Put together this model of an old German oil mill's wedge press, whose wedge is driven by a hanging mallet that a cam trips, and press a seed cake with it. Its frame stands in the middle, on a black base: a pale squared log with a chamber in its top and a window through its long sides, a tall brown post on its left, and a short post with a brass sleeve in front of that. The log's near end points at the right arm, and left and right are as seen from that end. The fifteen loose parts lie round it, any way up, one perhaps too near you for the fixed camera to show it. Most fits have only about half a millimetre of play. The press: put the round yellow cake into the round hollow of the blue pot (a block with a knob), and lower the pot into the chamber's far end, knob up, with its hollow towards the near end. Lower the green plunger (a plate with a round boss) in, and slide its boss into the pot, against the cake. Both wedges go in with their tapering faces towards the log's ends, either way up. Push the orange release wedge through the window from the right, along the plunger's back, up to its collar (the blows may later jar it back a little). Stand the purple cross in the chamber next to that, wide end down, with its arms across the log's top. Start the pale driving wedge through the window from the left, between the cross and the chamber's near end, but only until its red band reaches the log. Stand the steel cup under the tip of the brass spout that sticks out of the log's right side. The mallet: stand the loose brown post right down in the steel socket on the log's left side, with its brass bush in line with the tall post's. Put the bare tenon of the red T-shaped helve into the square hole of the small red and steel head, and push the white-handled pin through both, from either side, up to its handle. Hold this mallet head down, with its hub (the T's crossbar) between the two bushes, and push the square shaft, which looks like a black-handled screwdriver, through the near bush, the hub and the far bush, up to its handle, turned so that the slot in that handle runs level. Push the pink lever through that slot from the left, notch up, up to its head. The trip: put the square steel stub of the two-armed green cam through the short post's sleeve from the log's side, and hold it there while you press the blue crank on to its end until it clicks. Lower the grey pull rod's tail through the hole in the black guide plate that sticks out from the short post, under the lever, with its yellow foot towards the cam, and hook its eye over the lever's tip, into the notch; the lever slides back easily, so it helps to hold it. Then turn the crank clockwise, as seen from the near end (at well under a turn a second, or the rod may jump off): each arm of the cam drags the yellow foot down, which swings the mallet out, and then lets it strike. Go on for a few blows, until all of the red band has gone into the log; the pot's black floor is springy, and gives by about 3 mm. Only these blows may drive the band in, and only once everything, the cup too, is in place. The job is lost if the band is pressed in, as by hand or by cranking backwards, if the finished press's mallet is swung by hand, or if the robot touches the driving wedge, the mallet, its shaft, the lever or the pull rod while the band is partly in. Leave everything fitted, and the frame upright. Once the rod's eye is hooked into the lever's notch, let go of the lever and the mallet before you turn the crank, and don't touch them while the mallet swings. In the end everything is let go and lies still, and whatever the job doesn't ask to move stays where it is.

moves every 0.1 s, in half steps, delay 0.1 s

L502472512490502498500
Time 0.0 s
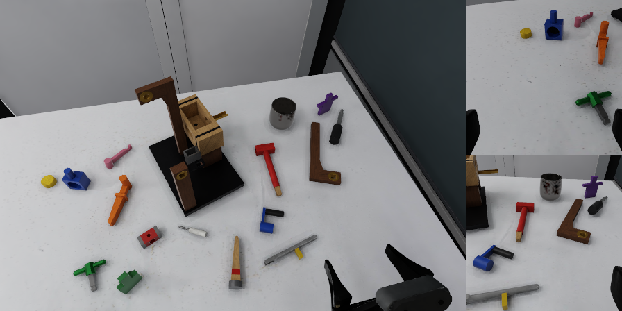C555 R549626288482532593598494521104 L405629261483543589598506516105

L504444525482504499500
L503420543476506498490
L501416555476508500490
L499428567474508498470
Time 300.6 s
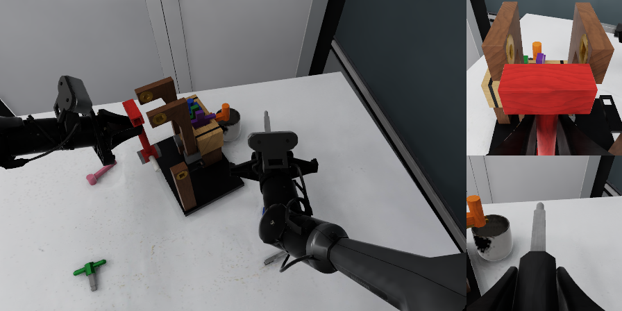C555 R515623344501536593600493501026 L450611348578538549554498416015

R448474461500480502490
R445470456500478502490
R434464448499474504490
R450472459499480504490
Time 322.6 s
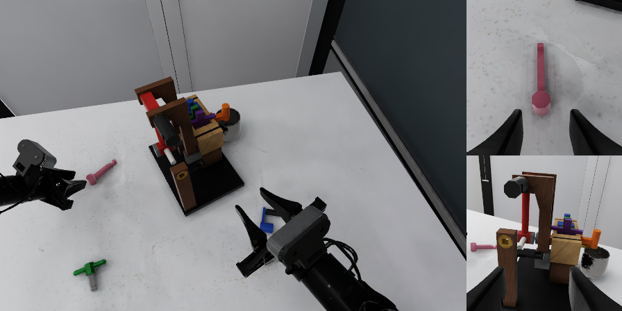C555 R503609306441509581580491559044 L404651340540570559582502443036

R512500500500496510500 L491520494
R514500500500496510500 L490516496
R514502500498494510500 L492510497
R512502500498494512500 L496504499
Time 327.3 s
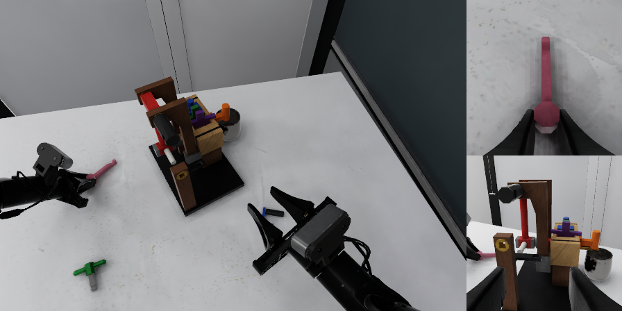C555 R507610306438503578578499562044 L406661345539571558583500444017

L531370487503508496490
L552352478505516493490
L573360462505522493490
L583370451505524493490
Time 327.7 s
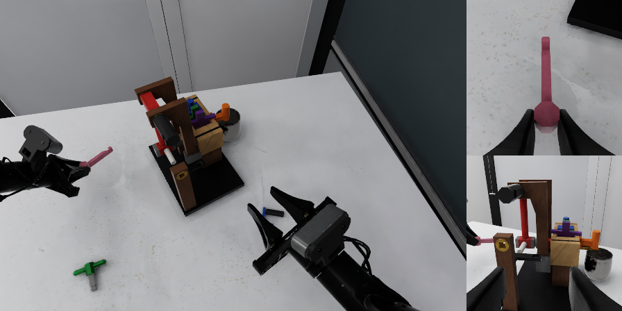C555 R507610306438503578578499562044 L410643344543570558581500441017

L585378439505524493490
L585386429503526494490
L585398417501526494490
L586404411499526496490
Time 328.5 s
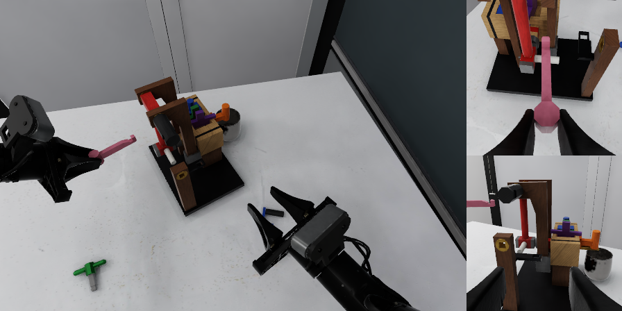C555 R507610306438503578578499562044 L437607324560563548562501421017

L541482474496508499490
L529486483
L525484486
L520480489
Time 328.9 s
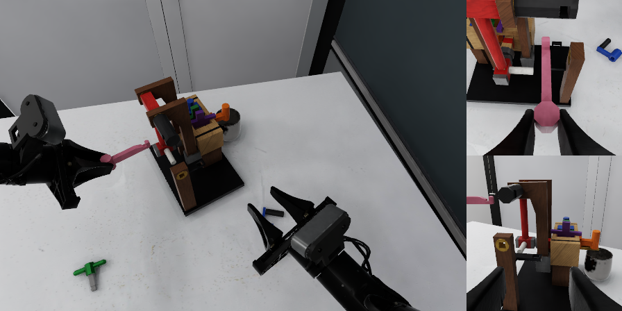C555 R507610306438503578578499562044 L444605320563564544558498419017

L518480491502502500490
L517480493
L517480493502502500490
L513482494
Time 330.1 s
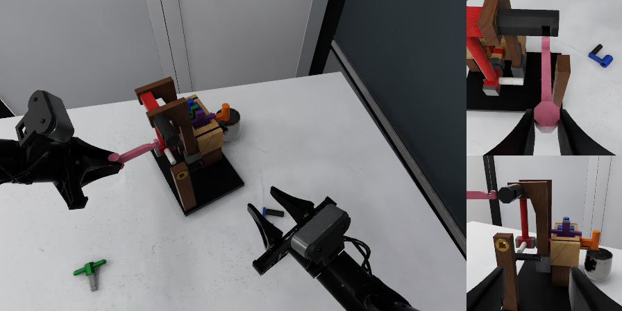C555 R507610306438503578578499562044 L448602319564564543557499418017

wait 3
L504502501502502500490
L508502503502502498490
L509504506
L511506506503502496490
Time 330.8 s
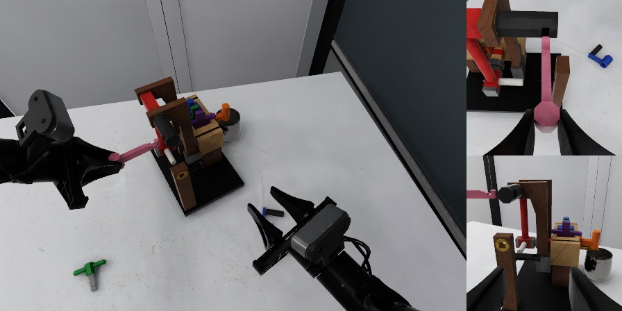C555 R507610306438503578578499562044 L449602319564564543556499417017

L509506508
L505506507
L501508506
L501510506
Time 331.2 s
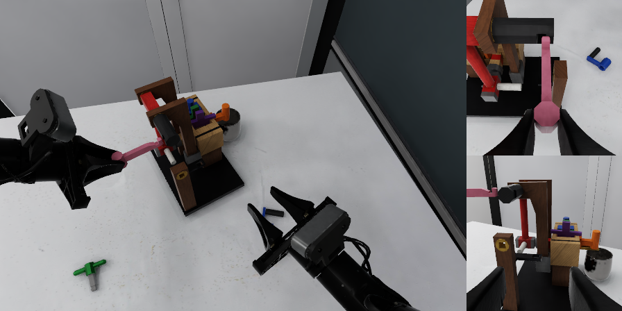C555 R507610306438503578578499562044 L450601319565563543555500417017

L501510506
L501510506
L499510504
L500512502
L500510500
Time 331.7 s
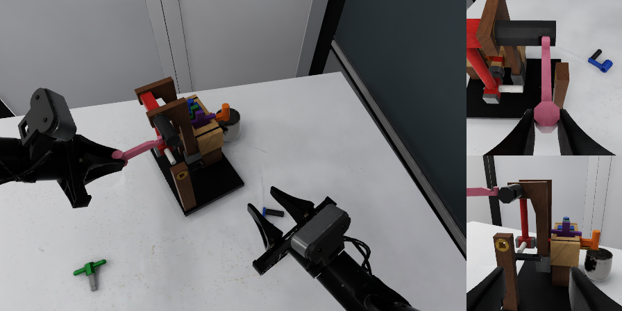C555 R507610306438503578578499562044 L450601320565562544556500417017

L500508500
hold
hold
hold
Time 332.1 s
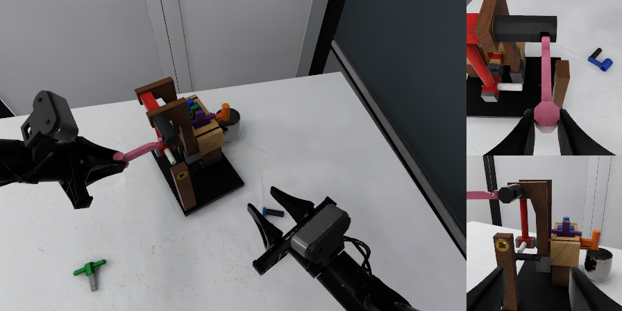C555 R507610306438503578578499562044 L450602320565562543556499417017

hold
L498500502
L498500502500498500490
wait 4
L500498500
L502498502
L502498502
L504498503
L506496503
L506496503
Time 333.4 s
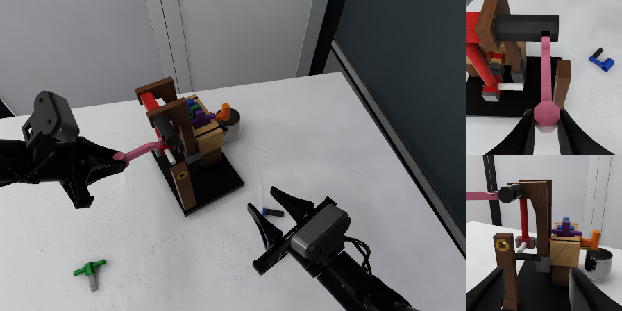C555 R507610306438503578578499562044 L450602320565562544556499417017

L506496503
L503496505
L505496507
L509496510
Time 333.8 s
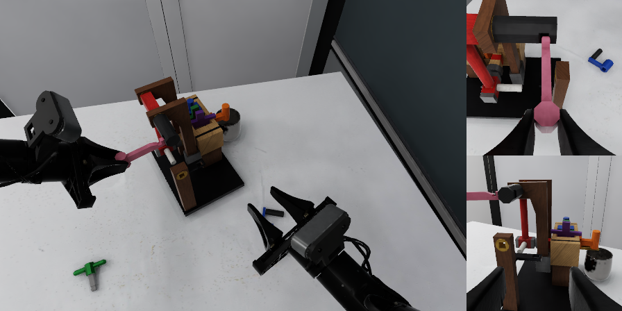C555 R507610306438503578578499562044 L451602320565562543556499417017

L510496510
L510494510
L507494509
L505496507
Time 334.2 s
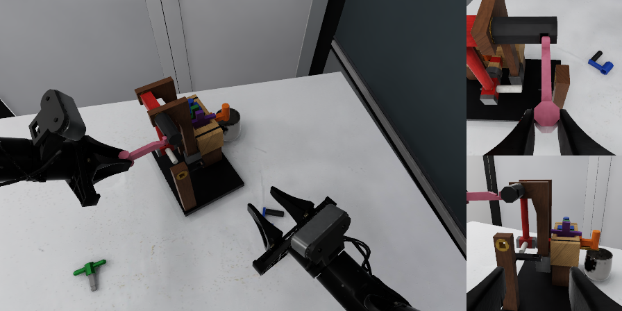C555 R507610306438503578578499562044 L452602321565562543556498417017

L501496506
L501496506
L501496506
L501496506
L501496504
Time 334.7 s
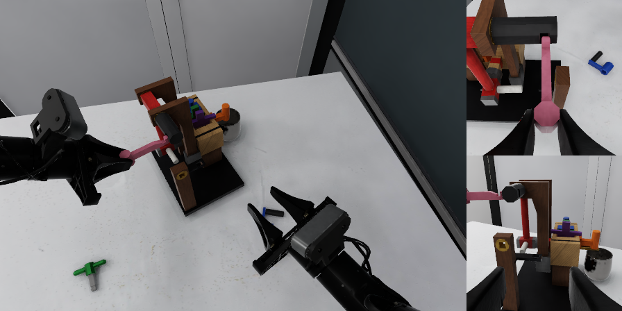C555 R507610306438503578578499562044 L452602321565562543556499417017

L501498504
L502498502
hold
hold
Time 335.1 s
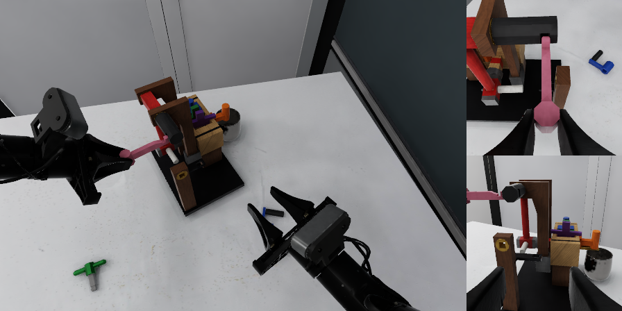C555 R507610306438503578578499562044 L452602321565563543556499417017

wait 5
L496498497500496498490
L493498493503492496490
L492500488503488496490
L491498484503486494490
L494498487503492496490
L499496492
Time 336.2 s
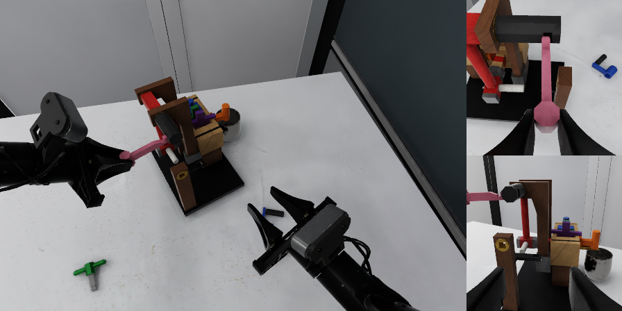C555 R507610306438503578578499562044 L452603321564561547561498420017

L499496494
L497496493
L495496491
L495496491
L495496491
L495496493
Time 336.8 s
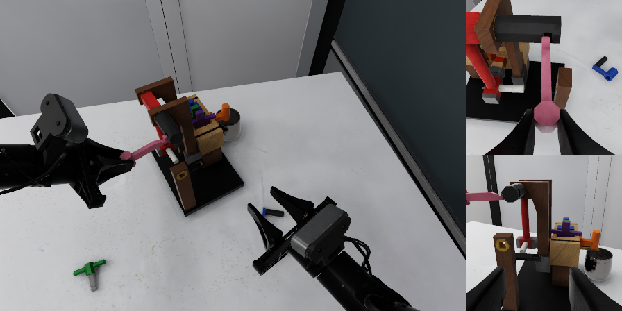C555 R507610306438503578578499562044 L452603321564561548561498421017

L497496493
L497496493
L497498493
L499502496
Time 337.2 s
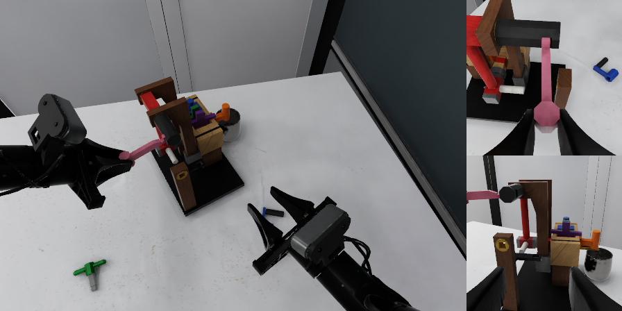C555 R507610306438503578578499562044 L452602320563560549562499421017

L501500496
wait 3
L508500503498502502490
L516498511497504504490
L522496516497506506490
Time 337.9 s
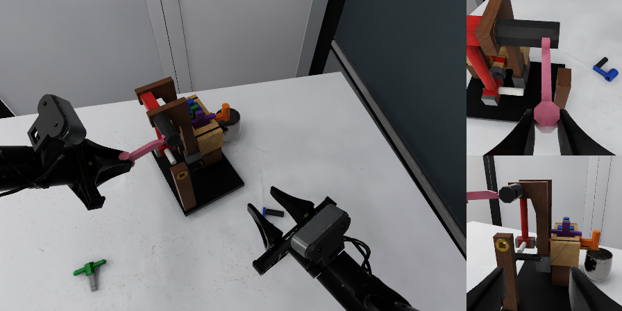C555 R507610306438503578578499562044 L452602320563560549562499421017

L525498520495506505490
L527498521495504505490
L525500518495504505490
L527502519497504504490
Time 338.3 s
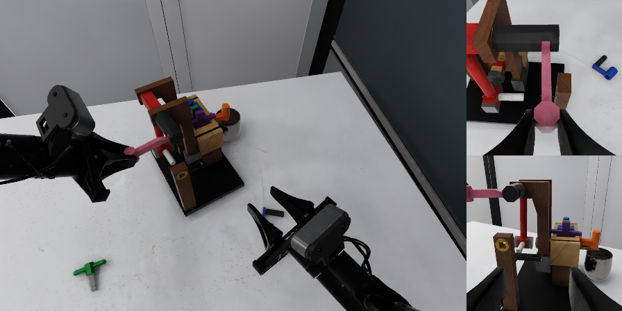C555 R507610306438503578578499562044 L455601322563563546559499420017

L526500517
L524500516497504504490
L522500516497504504490
L518500511
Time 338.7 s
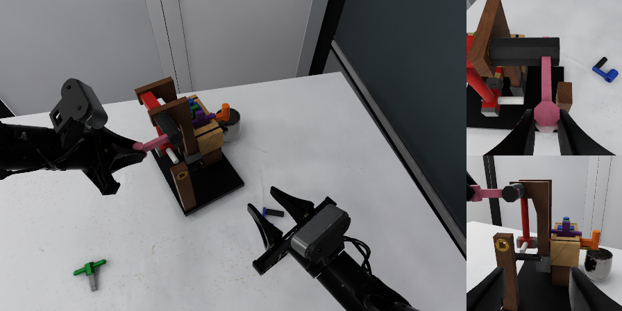C555 R507610306438503578578499562044 L458601324562564544558500419017

L515502509
L511502506
L509502506
L510502504
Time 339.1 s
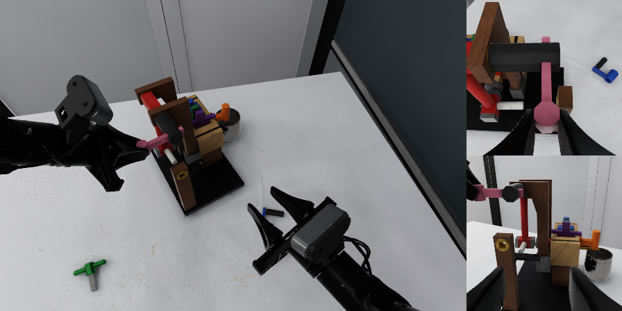C555 R507610306438503578578499562044 L459601325562565544558500418017

L510502504
L508502503
L506502503
L502502500
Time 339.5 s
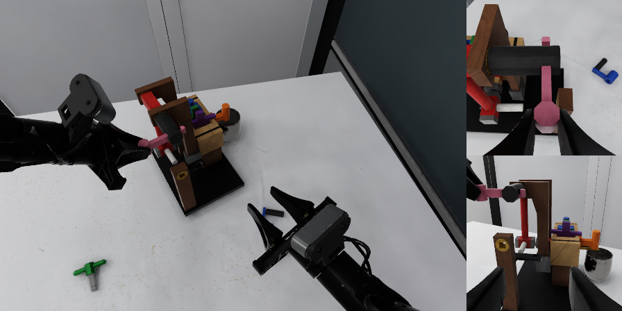C555 R507610306438503578578499562044 L460601326562565543558500418017

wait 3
L508502503
L513502508
L518502513
L520502516
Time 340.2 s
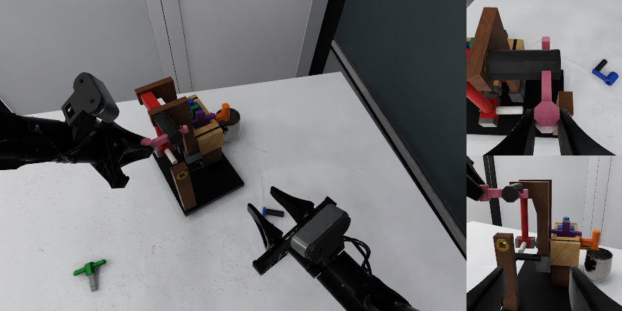C555 R507610306438503578578499562044 L461601327562565543557499418017

L514502511
L510500512
L508500514
L508500514
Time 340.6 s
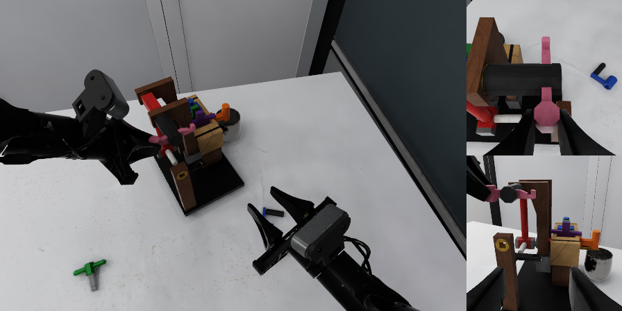C555 R507610306438503578578499562044 L464601328563565542556499417017

L506500513
L502502512
L502502511
L500502510
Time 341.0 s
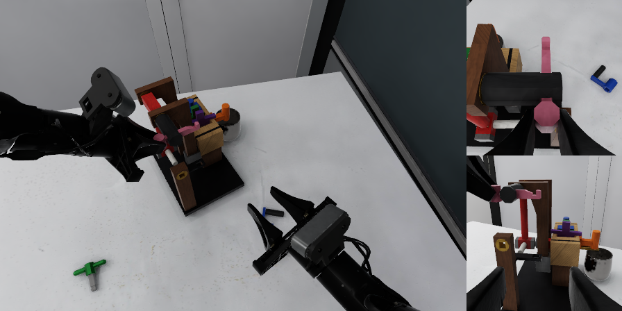C555 R507610306438503578578499562044 L466601329563566542556499417017

L498500510
L496500510
L497502508
L495500507
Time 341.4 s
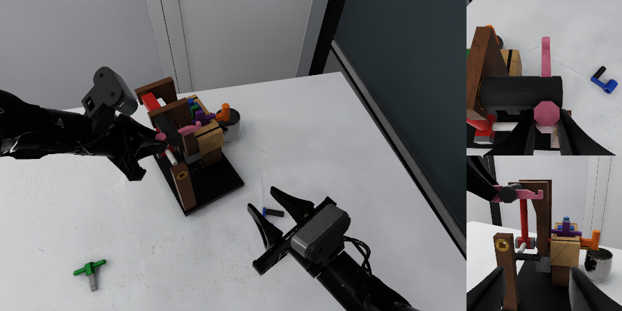C555 R507610306438503578578499562044 L466601329563566542556499417017

L495500507
L495500507
L495500507
L497500506
L497500504
L497500504
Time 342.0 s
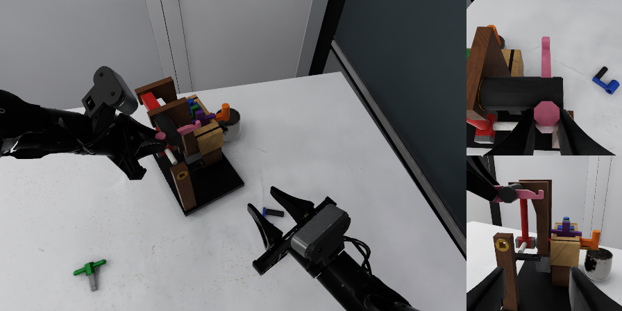C555 R507610306438503578578499562044 L466601330562566543557499418017

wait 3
L498500502500500500514
L498500500500500500513
L500500500500500500510
hold
hold
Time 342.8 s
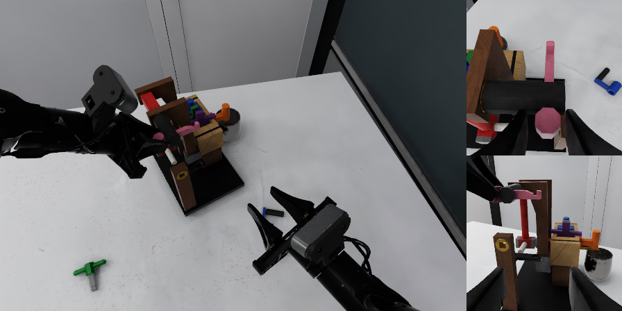C555 R507610306438503578578499562044 L466601330562565543557500418028

hold
R514516523498510486500 L488490490
R527532543496520473500 L476476484
R539546557492524462500 L457468466495502503500
R547550561489526460500 L444460450495502507500
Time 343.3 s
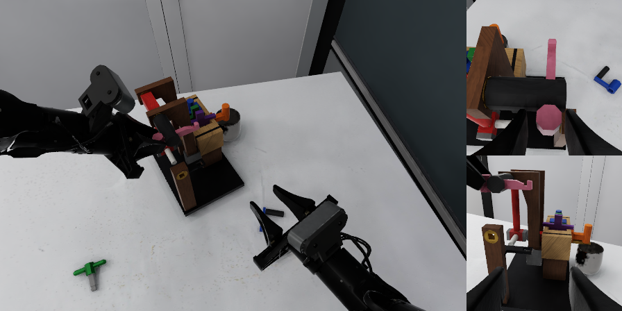C555 R510613310443509581581493558044 L464600330562566543557499418028

R546548554488524461491 L449492441489502516500
R542546550488522463491 L459530440482502523500
R536536541491518470495 L470552448480502523500
R535536534489514472500 L474570449478502525500
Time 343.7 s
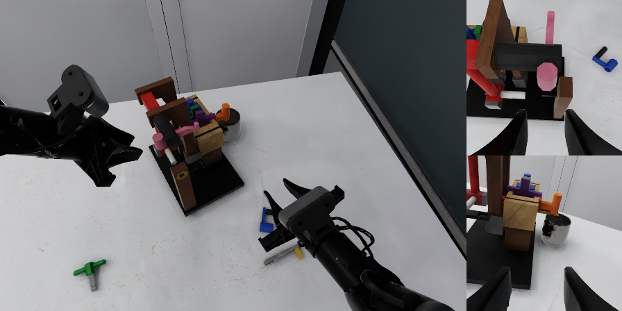C555 R517622318457525587585479549036 L455599323556573540558500419028

R537538531485512471500 L478574448477502527500
R534536526484512473500 L482566450480502525500
R536538524482512473500 L480566450479502527500
R539540523483512471500 L476568447481502529500
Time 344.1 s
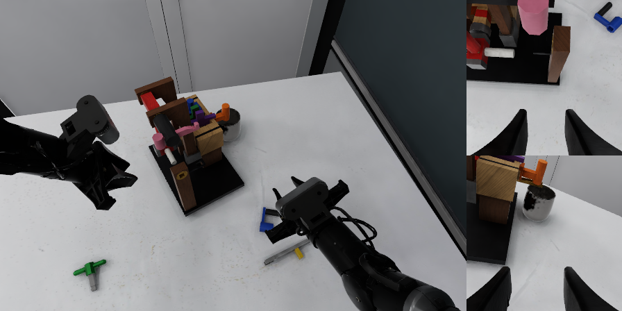C555 R523628322467538587583469545036 L451611318545584531558499419028

R535536520484510475500 L478562452483502528500
R536538516480508474500 L474562451483504530500
R538542515476506474500 L470564450484504532500
R533536512478504476500 L471554457487504528500
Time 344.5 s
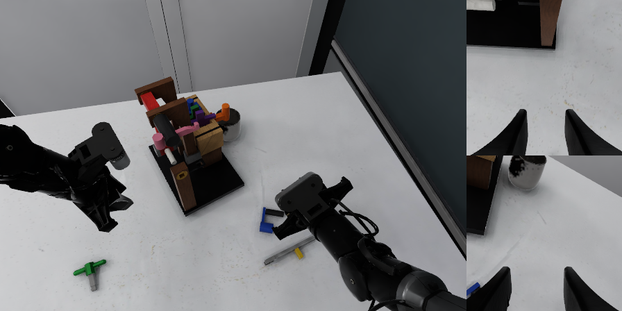C555 R529635325478551583580460545036 L447622311531592522558500418028

R532538505476502476500 L467556456486504532500
R530540501471500477500 L463558455488506534500
R524534500477500482500 L470548460489506529500
R521536495472496483500 L462552459489506531500
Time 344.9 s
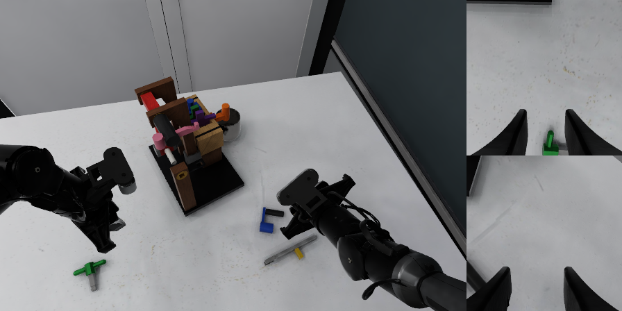C555 R535642325487564576575456550036 L442631305515598515555504417028

R519540493467494482500 L457556456490508535500
R513530494474494487500 L466546464491506529500
R510532488470488487500 L460548463492510533500
R507534481465486490500 L454552462492512537500
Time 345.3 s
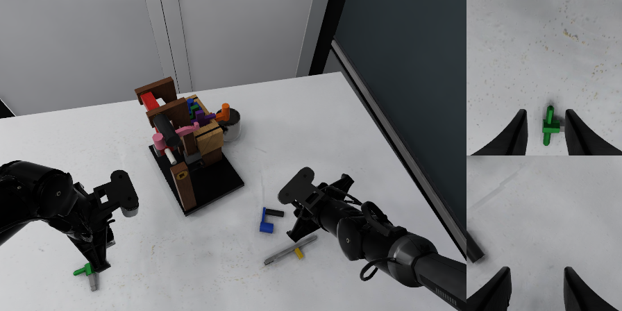C555 R538648324491576564569458559036 L437638299499599510551509414028

R504532478461482493500 L452570461492512537500
R496528475462478498500 L453580468492510533500
R492520478469482501500 L463570478494508523500
R484514477471478505500 L478544484496506513500
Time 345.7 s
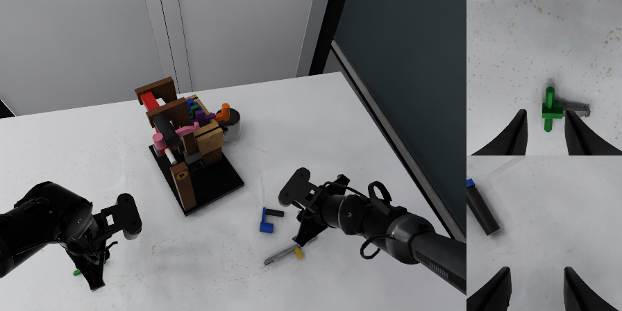C555 R539654320490587547561468572036 L430647295482598508544515412028

R478510474468472509500 L490522490497504506500
R470504473469466515500 L495510491
R462500471468464519500 L496508489
R456492474474462524500 L496508487
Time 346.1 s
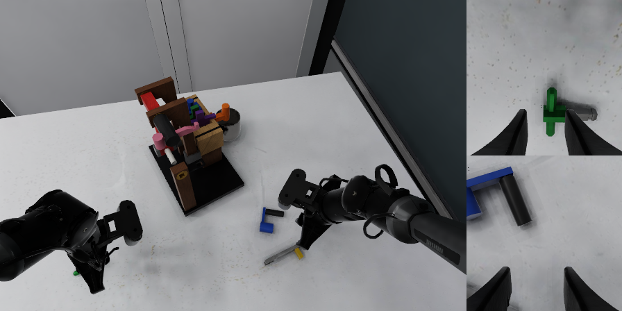C555 R537655316480593530551484584036 L428651295479597508543516411028

R454486474477460527500 L496508487
R455478478483462530500 L497506491
R458476483487466530500 L499504494
R464476488489472527500 L499502496
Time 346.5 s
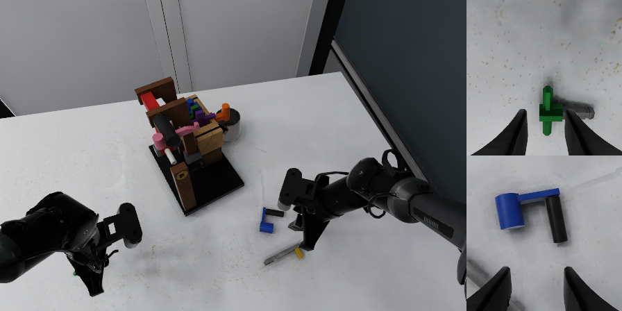C555 R531654312464592514534499594036 L428651293479597507542516411028

R469488491492480521500
R475496494495486515500
R476502496498488514500
R478502498498490512500
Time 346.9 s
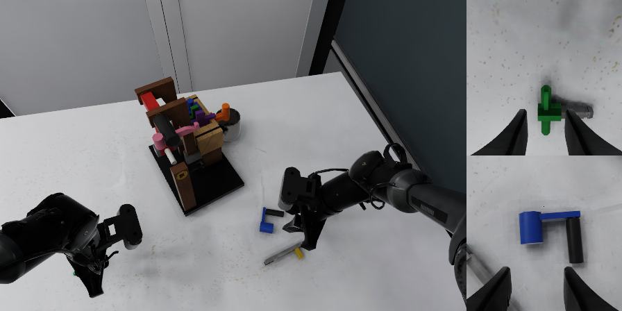C555 R527653311455589506524506597036 L428652293478597507542515410028

R478502498498490512500
R478502498498492512500
R482498497498492510500
R486494498499494508500
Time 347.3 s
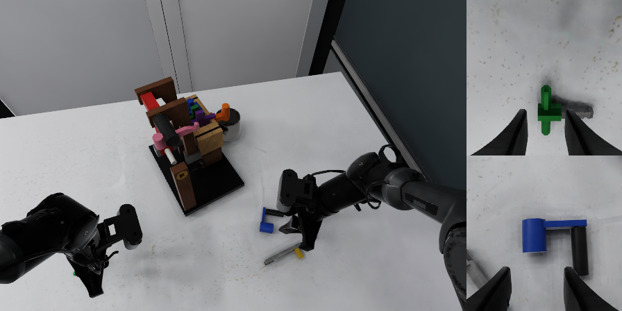C555 R525655311451587504521507598036 L428652293478597507542515410028

R488492498499496506500
R490492498499498506500
R490492498
R492492497
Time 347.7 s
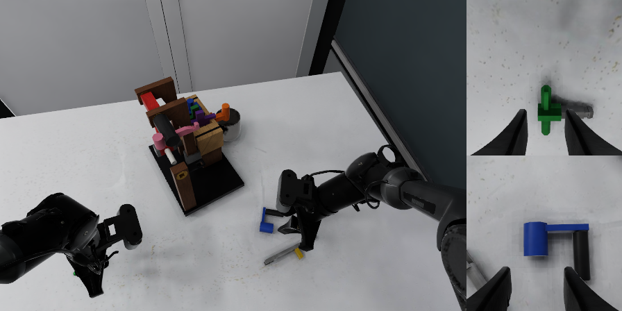C555 R524655311450586504519507598036 L428652293478597507542515410028

R494494497
R498498500
hold
hold
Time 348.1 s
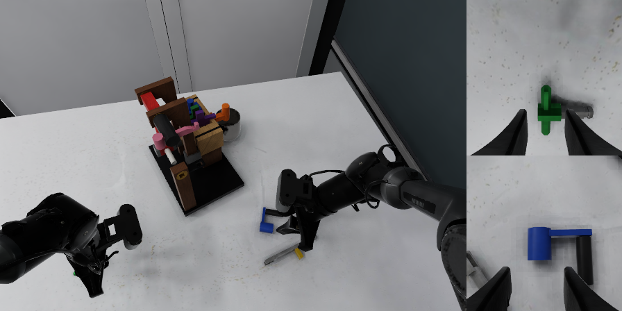C555 R523654310448586503519508598036 L428652293478597507542515410028

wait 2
R494512501 L498514502
R488522500 L495526503
R488522500 L495524503
R488526500 L495526505
R490528498 L493524505
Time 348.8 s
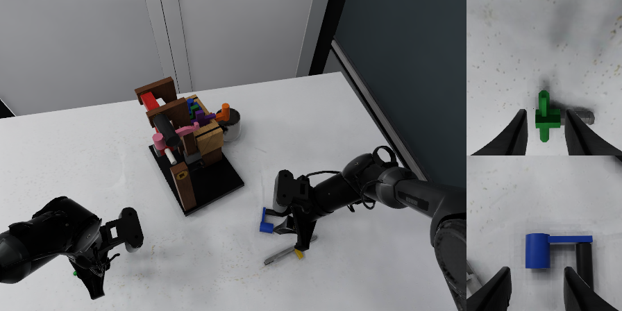C555 R522656311447585503518508598036 L428655293478597506541515410028

R490530496 L493526505
R495522495 L493518505
R495520495 L493516505
R494520497 L493516505
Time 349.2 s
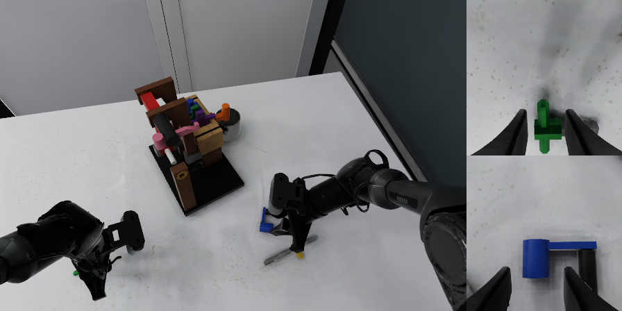C555 R520659311447585503518508598036 L427658293478597506540515409028

R494520497 L493514505
R495520495 L493514505
R495522495 L493516505
R497518495 L493514503
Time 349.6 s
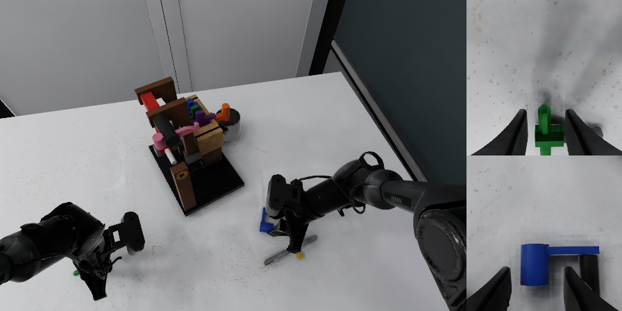C555 R519661311447585503518508598036 L427660293478597506540515409028

R499514496 L495508503
R501510494 L495504503
R501510494 L495502503
R501510494 L495502503
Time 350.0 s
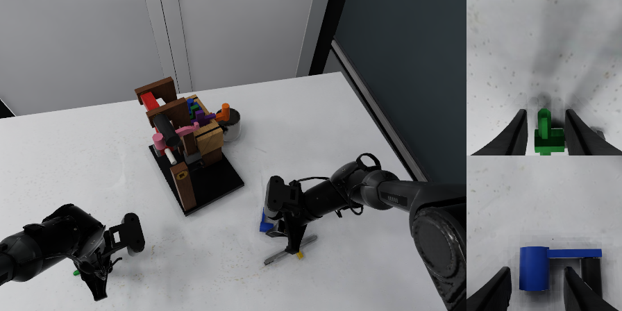C555 R518662311447585503518508598036 L427661293478597506540515409028

R501508496 L497502504
R502504498
hold
hold
